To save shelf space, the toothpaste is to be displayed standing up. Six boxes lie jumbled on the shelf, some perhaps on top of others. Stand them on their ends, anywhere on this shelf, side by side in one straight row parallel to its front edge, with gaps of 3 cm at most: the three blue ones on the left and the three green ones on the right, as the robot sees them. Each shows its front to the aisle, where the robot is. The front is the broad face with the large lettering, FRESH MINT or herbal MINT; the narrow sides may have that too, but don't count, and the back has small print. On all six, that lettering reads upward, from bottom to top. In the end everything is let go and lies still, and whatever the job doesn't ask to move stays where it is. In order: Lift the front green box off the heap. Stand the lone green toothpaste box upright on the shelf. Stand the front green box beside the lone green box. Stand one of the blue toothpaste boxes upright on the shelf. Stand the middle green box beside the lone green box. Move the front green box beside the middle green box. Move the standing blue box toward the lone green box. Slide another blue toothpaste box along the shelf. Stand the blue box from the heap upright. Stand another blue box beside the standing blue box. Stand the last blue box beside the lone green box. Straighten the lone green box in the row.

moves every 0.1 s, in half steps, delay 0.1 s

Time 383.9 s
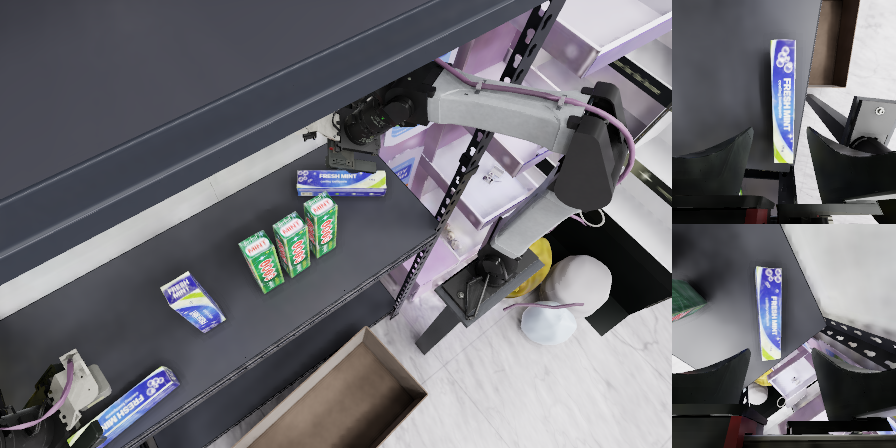C562 R506667380454585526497470595083 L406678260536585537567504426072

R529578512496506482500 L496508485492500504500
R528578509494506481500 L496508485492500504500
R526570505494504481500 L496508485492500504500
R523564502494504481500 L496508485492500504500
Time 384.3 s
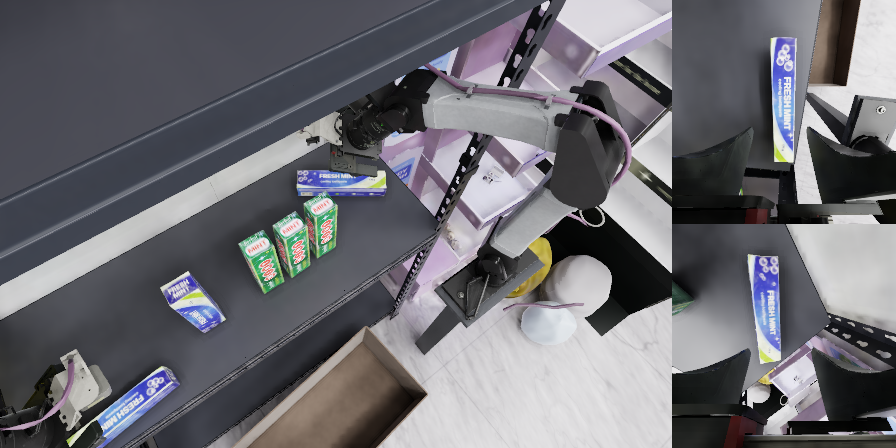C562 R508672382456586526500470596083 L406679260536586537567504426072

R524562501495502484500 L498508486493500502500
R524562501495502484500 L498508486493500502500
R526562499495502484500 L498508486493500502500
R521560498495502484500 L498508486493500502500
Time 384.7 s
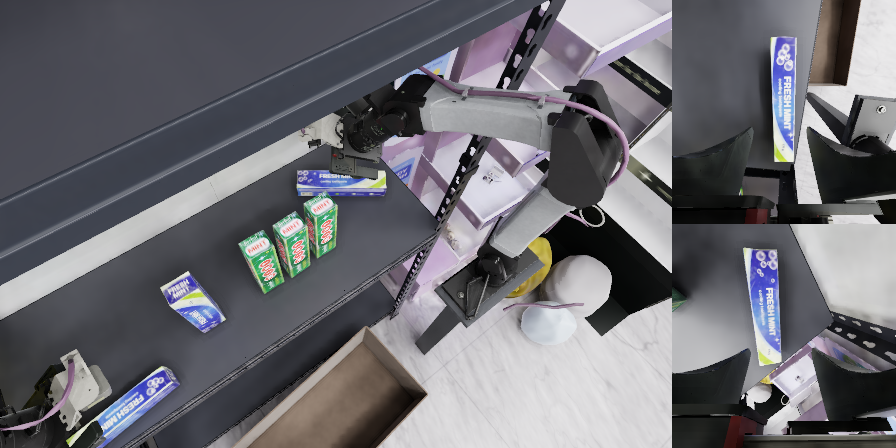C562 R508675383456586527501470595083 L406679260536586537567504426072

R522562497496502482500 L498508486493500502500
R522558497494502481500 L497506488493500502500
R524552495493500482500 L497504490
R522546497495500484500 L498502496
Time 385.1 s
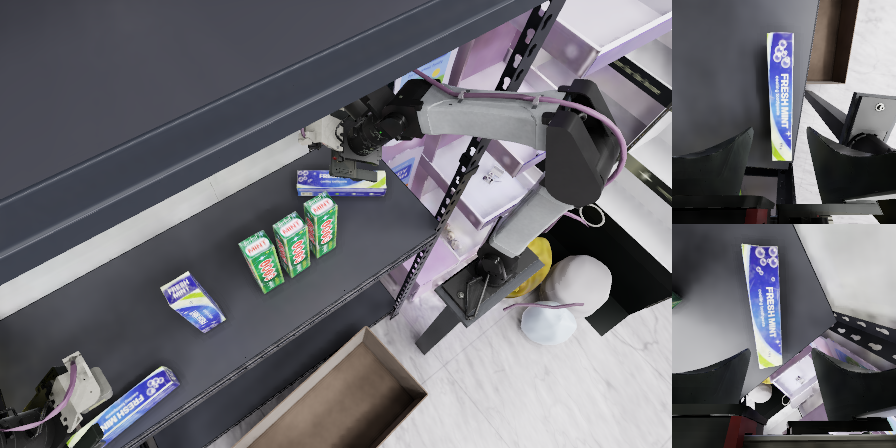C562 R509678383457586527501471596083 L405679258535587535567503425072

R521544496495500484500
R521542496496500485500
R521542496496500485500
R519542494496500485500
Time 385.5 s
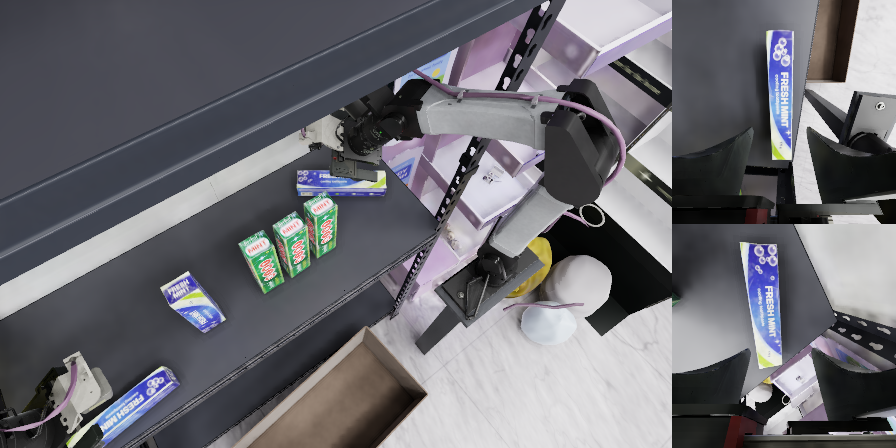C562 R509678383457586527501471596083 L405679258535587534567503425072

R519542494496500485500
R519540494496500485500
R519542494495500484500
R519540494495500484500
R519540494496500485500
R519540494496500485500
R519540494495500484500
R519540494495500484500
R519540494496500485500
R519540494496500485500
R500500500500500500500
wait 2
R503504500
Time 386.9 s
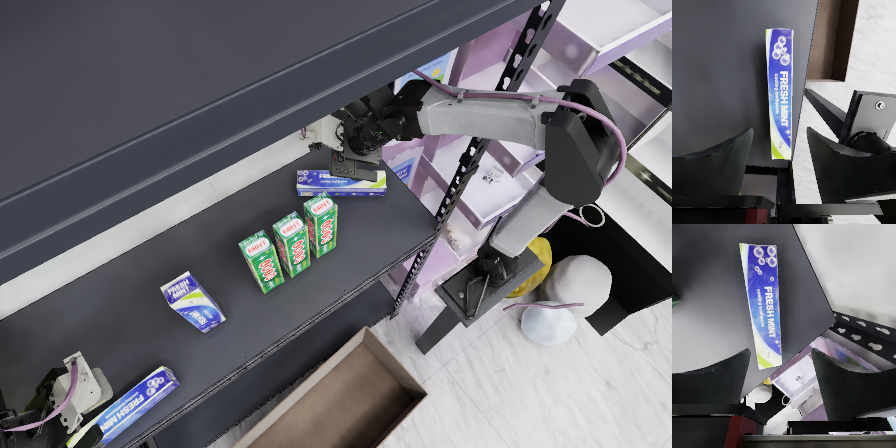C562 R509677384457586527501470595083 L405680258535587534567502425072

R503506500
R503506500
R511530498497500490500 L505526506
R519556494496502482500 L512552511
R519580494494502481500 L517564510
R519602492494500478500 L517558508
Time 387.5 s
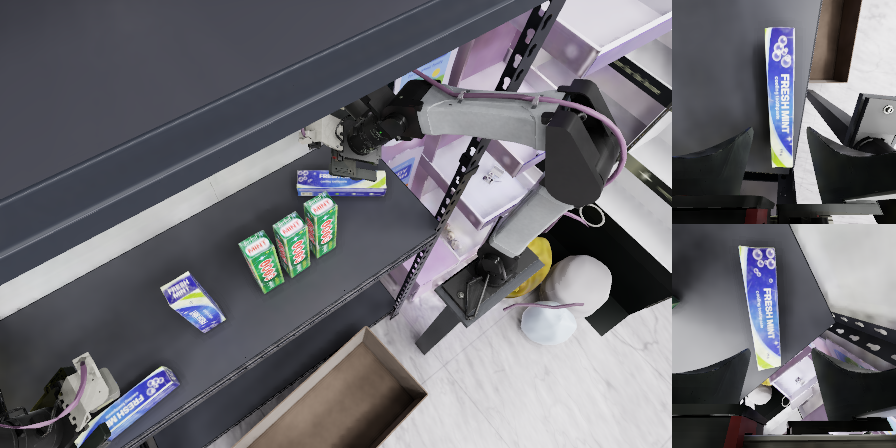C562 R508679384456586528502470595083 L406686259535587534566503425072

R517604488493500480500 L512546507
R514594488493500482500 L511538506
R514580488496500485500 L509530504
R515574486496500485500 L506526505
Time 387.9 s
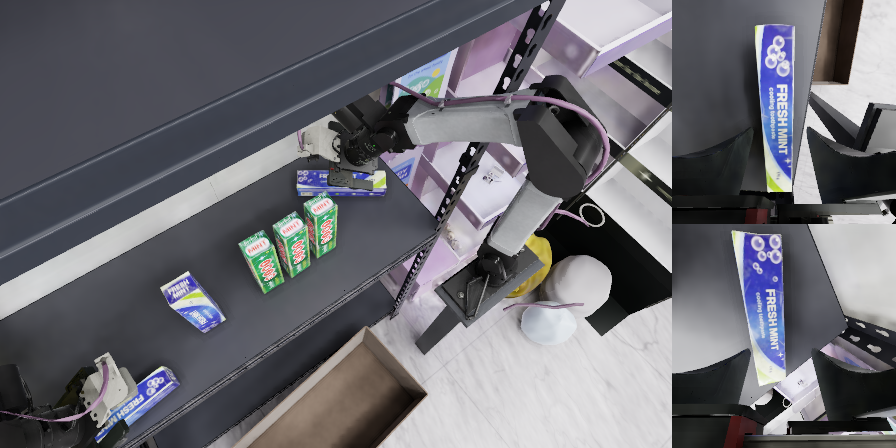C562 R507689385459587528502470595083 L408693260535587533566502425072

R516566485495500484500 L504516505498498499460
R515562484494500485500 L503508502498500499460
R515552484495500486460 L502502504500500500460
R517546480495500486460 L502500504502500501465
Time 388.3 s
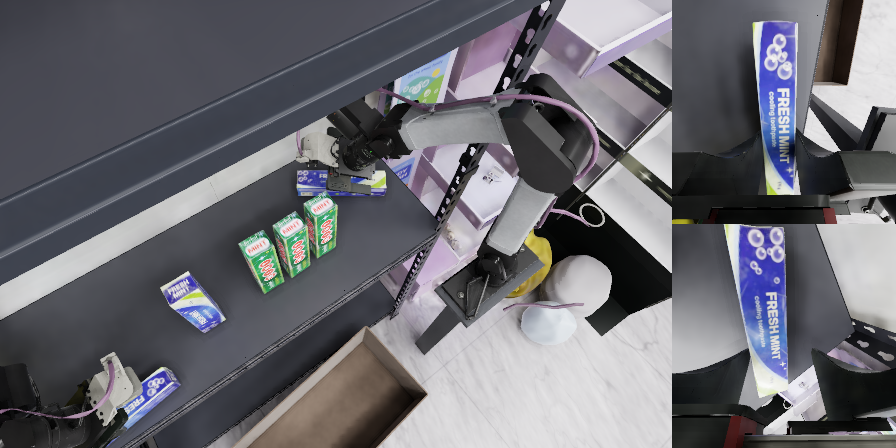C562 R507693385460587528502471596066 L408695260535588533567501426034

R516540485495500486460 L502500504500500500466
R516538485495498486460 L503500502500500500467
R516538485495498486460 L502500504500500500467
R516538485495498486460
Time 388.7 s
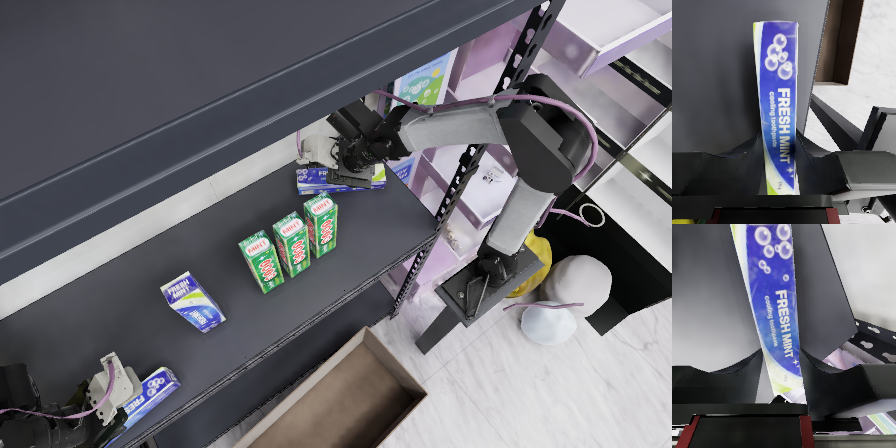C562 R507694385460587527502471596048 L408695260535588533567501426034

R515538486495498486460
R516538485495498486490
R516538485495498486490
R515538486495498486490 L500488507
R515538486495498486490 L497476510
R510524490495498486490 L490450523504500501490
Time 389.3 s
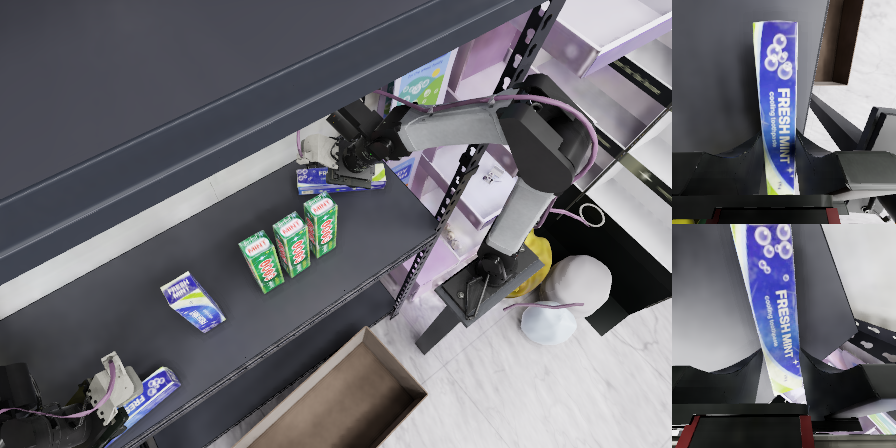C562 R507694385460587527502471596048 L409695260536588531567499426033

R505512494495498486490 L482426537510500503490
R494482501497498488490 L468394566524500511490
R481456508497498490490 L460378580532500514490
R475444514 L469406562526500512490
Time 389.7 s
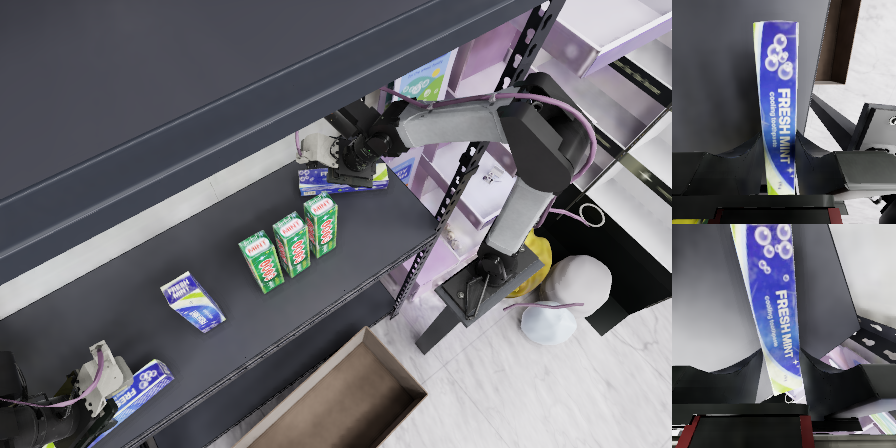C562 R509691384465590524500475597048 L406684265534588535567503426033

R471446516 L482442537520500507490
R480460510 L492470517510500503490
R485472506 L495474514509500502490
R485476506 L495474514510500503490
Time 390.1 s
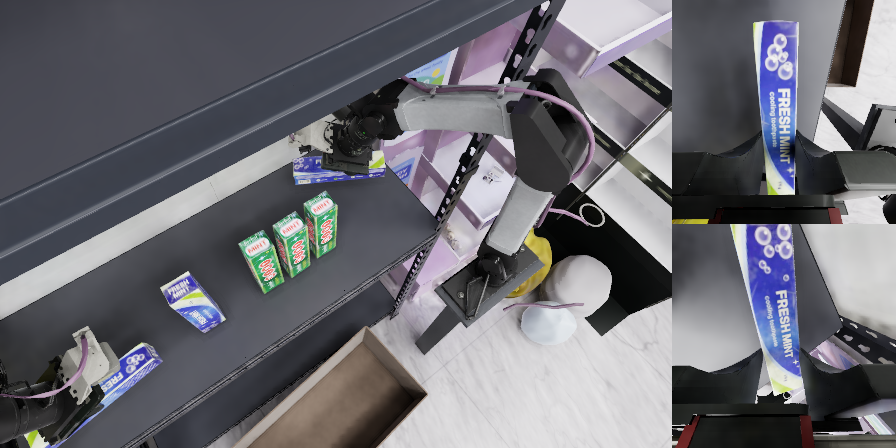C562 R506682386464590525501474597048 L404680268532587537567507426033

R485480506 L495474514510500503490
R486484505 L495474514510502503490
R488486503 L494474515510502503490
R488486503 L494474515510502503490
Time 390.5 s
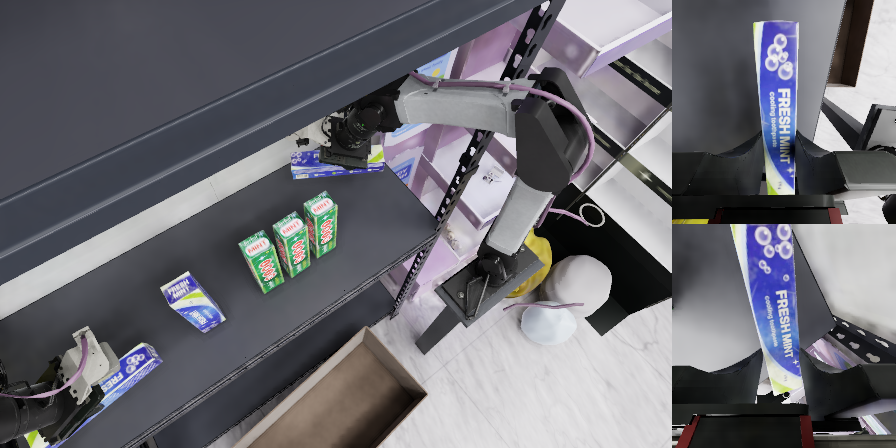C562 R505678387463590525501474596048 L404680268532587537567507426033

R488486503 L494474515510502503490
R488492503 L494474515510502503490
R488498503 L494474515510502503490
R492504501 L495476514510500503490
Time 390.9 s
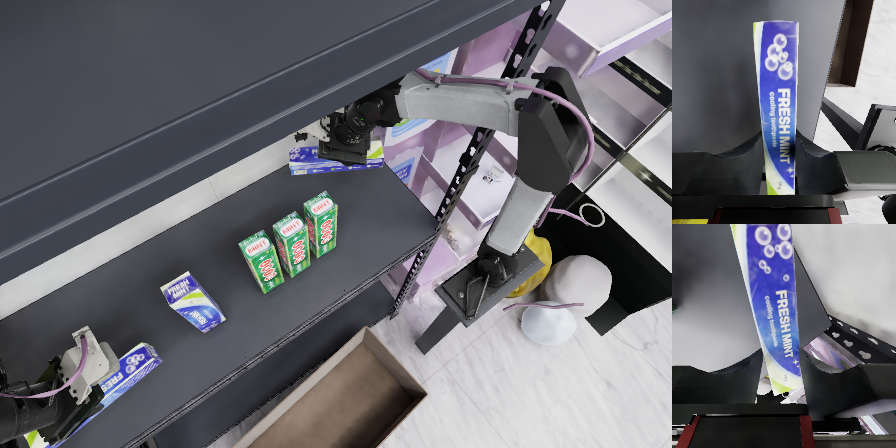C562 R504676387463589525501473596048 L404679268532587538567508426033

R493506500 L496480512509500502490
R493506500 L500486507506502502490
R493506500 L500488507
R492506501 L499490504
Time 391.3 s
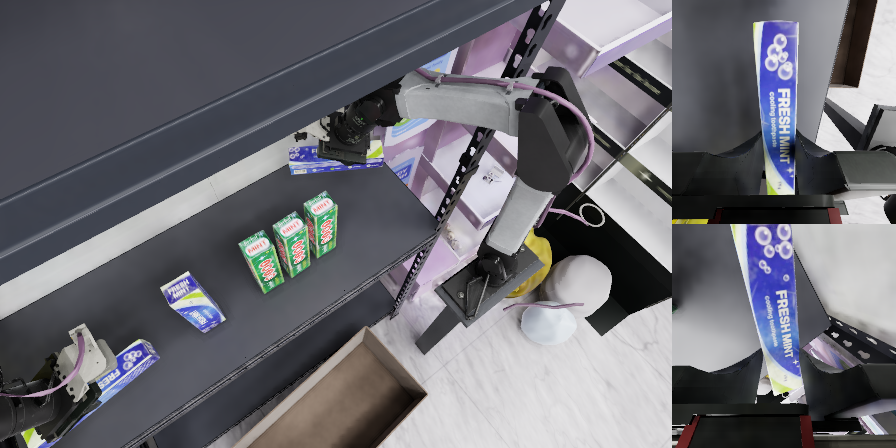C562 R504676387463590525501473596048 L404678269531587539567509426033

R493506500 L499490504
R494504501 L499490504
L499490504
L499490504
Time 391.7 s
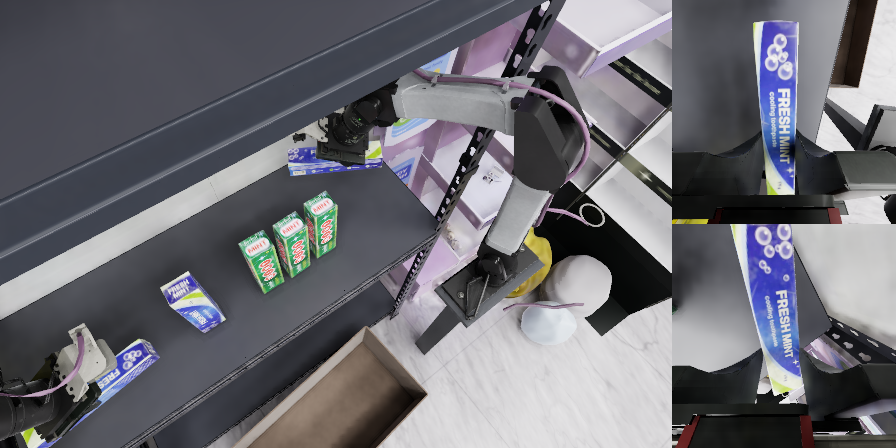C562 R504677387464590525500474596048 L404678269531587539567509426033

L499490504
L499492504
L500494503
L502496501
hold
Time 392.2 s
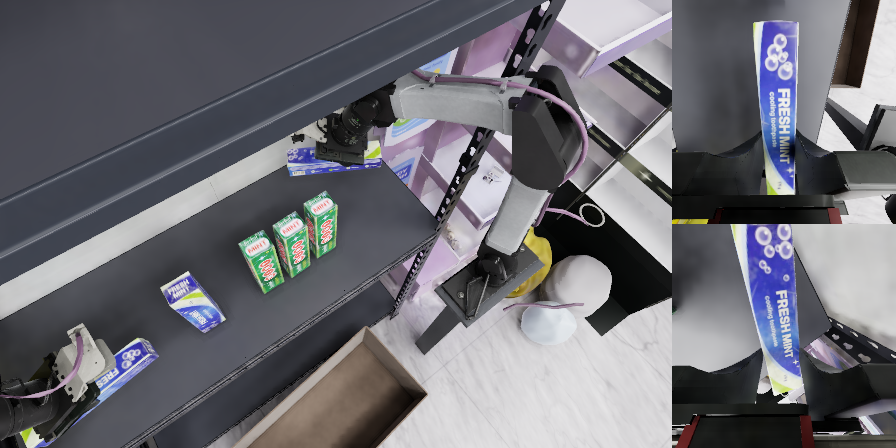C562 R503677387464590525500473596048 L404677269531586540567511426033

hold
hold
R493484490508494499490 L500510527496496495490
R484466481514488498490 L500522553492490491490
R474444468521482498490 L502540561488488489490
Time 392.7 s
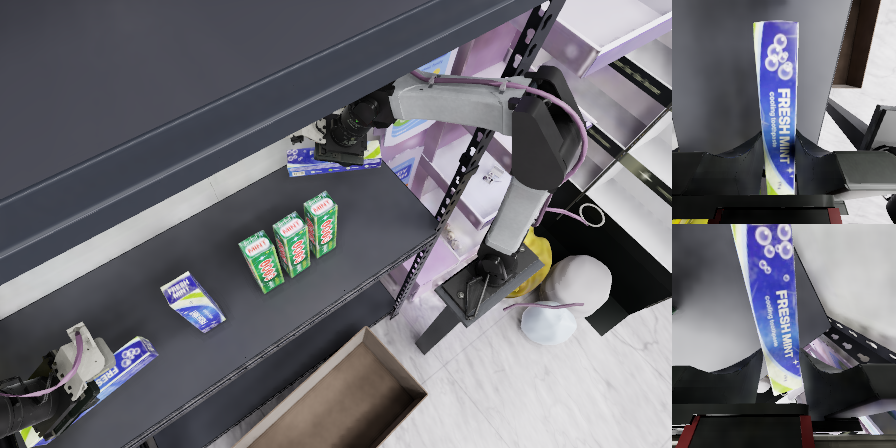C562 R502676385466590526497471596048 L403677273531586541566511426033

R470424467527478500490 L506554549485486486490
R479434482525486504490 L506540525487488490490
R483424482528484506490 L504534511492490494490
R484416478532484504490 L504532505497494498490
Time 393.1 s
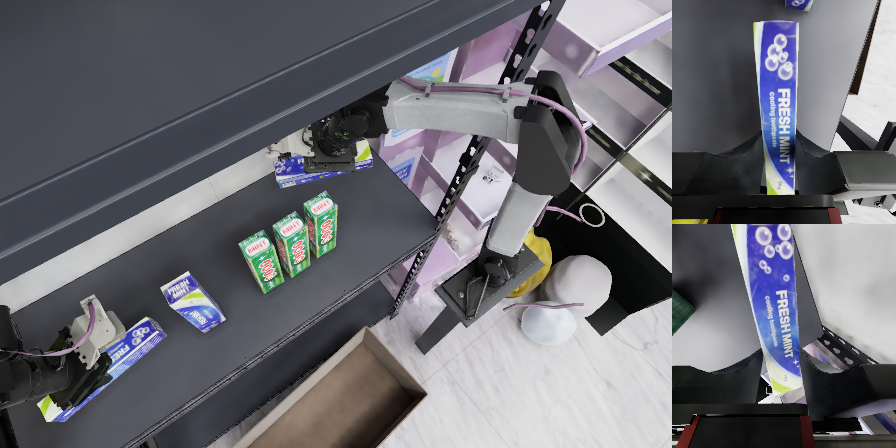C562 R497670379465588530486463592048 L403683280533586538570505429033

R482414474530482503490 L503538500494494498490
R478408469534480505490 L508550489489496494490
R483408470534480505490 L512558481486496495490
R487414470532482504490 L511556478486496495490
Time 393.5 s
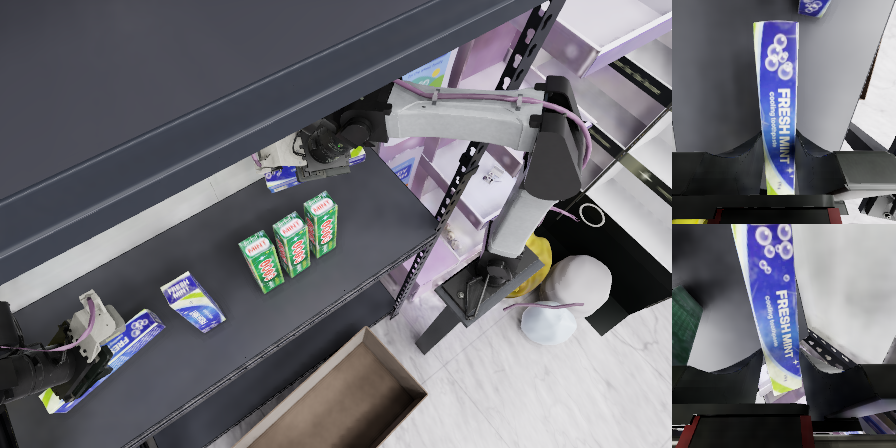C562 R492661372461584537473451583048 L402685283532585542570508430033

R487412468534482505490 L511556478486498495490
R486410465536482505490 L510558480488498496490
R490414467534482505490 L511556478488498496490
R491412466535482506490 L511554476486498495490
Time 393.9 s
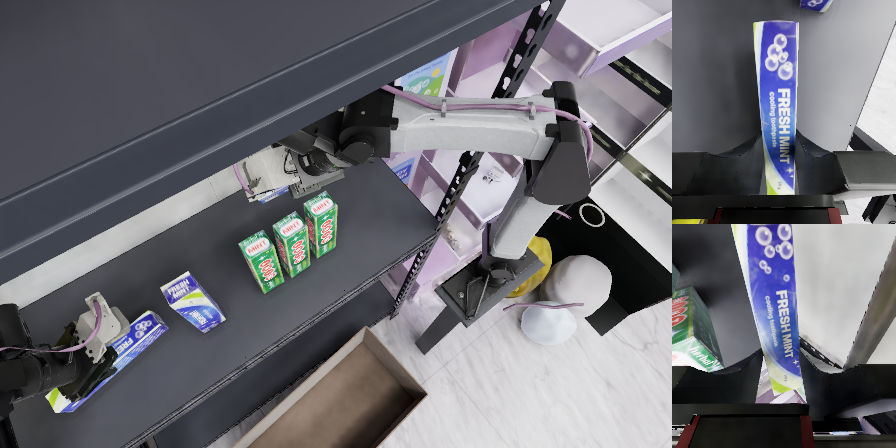C562 R487652363456579543462441571048 L402688283532585542571508430033

R494410465535482506490 L511552476486498495490
R495414466534484505490 L511550478488498496490
R496414462534484505490 L512548477488498496490
R497416460536482505490 L512546477488498496490
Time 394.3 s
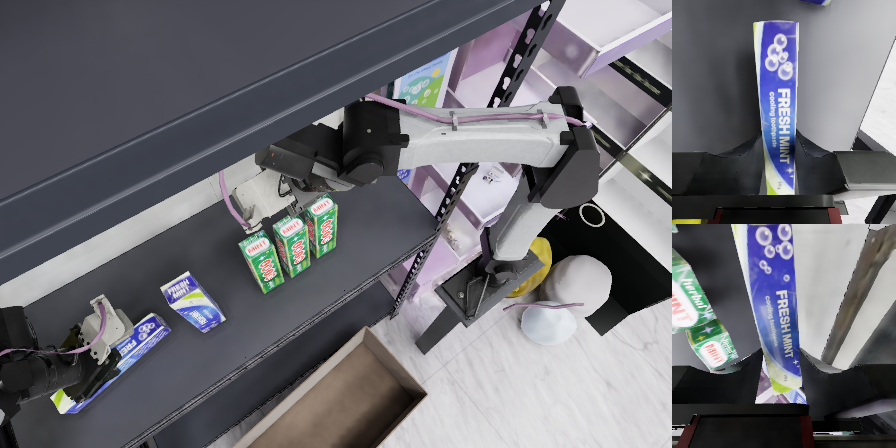C562 R484643354451573547454432557048 L402691283532585541571508430033

R498424463534484505490 L511544476488498496490
R500428460533484502490 L511542476488498496531
R500428457536484502490 L511538476488498496531
R497436460534486501490 L511536476488498496526
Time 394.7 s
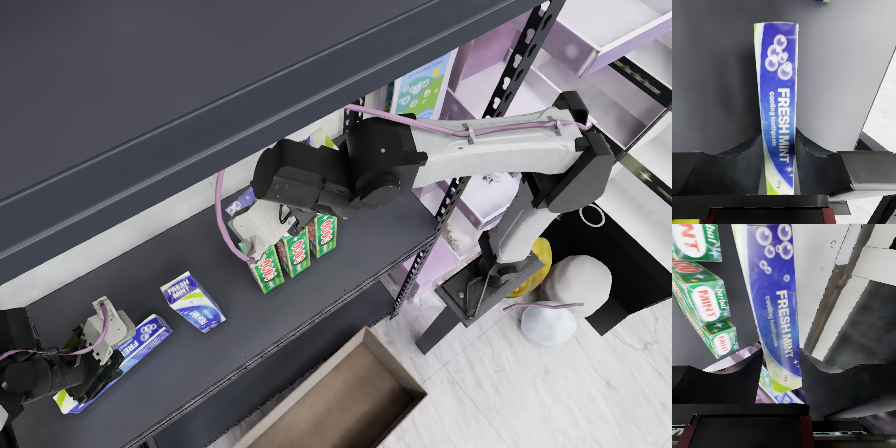C562 R481634344444566550448425540048 L402692283532585542571508430062

R496448455535484496490 L512536474486498495500
R494456451538484493490 L512536474486498495500
R495466456535486494490 L512536474486498495500
R493472452535486494490 L510524473486498495500
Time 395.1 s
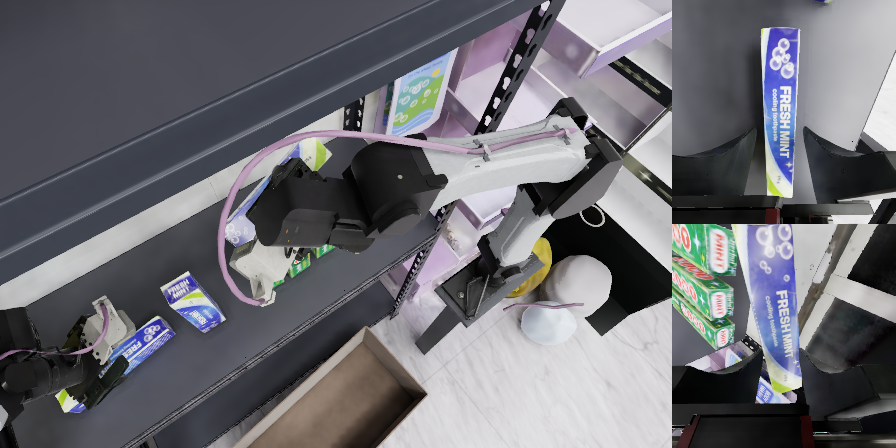C562 R480627332438560551442422522048 L402692283532585542571508430063

R496474449539484492490 L509514472486498495500
R496476459535488494490 L508508473488498496500
R496488455537486490490 L502488481494498498500
R496494452542486487490 L496468485
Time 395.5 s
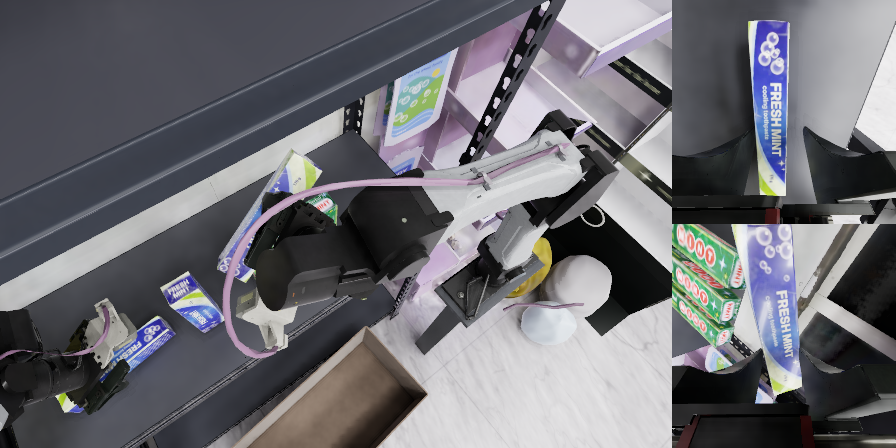C562 R478626322436556552436423504048 L403693280534587537571503429063

R494510445548484483490 L488440489
R491524446550486480490 L481420496505498504500
R488536459551488478490 L476426495511498498505
R484544465551490478490 L478440496516500492505
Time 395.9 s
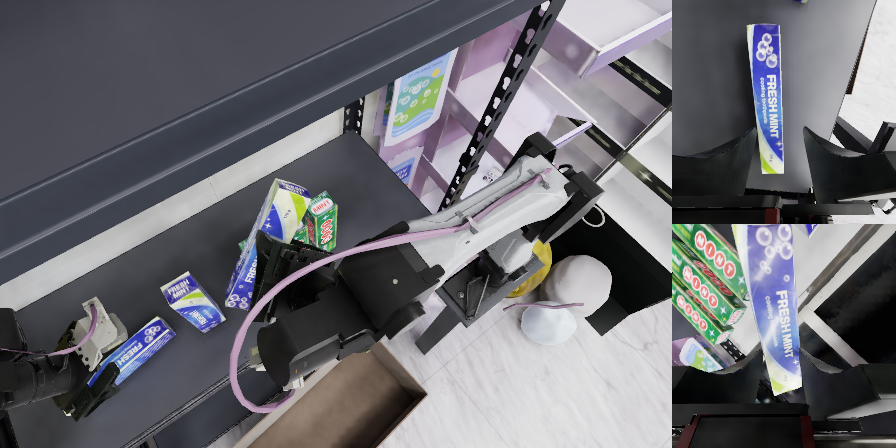C562 R477632310436553555428433481048 L403682277535586536571501430064

R488526483540494487490 L485466496513500492500
R488532486541494488490 L493486502518502489508
R486540485542494487490 L496498502520502483507
R490542487541496486490 L500504497518502483500
